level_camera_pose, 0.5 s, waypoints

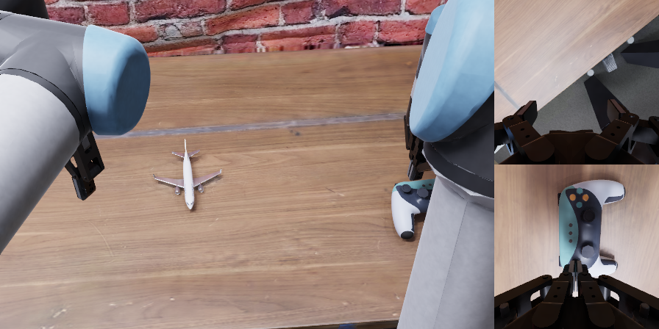R 288 746 740, 0 100 1, 17 1 -99, 1. L -224 524 510, 1 100 0, 83 -1 -56, 85. Camera 845, 0 70 71, 100 0 0
R572686435500600501517501401001 L444631377501600500583499444085

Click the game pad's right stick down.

R589691434500600500516500401000
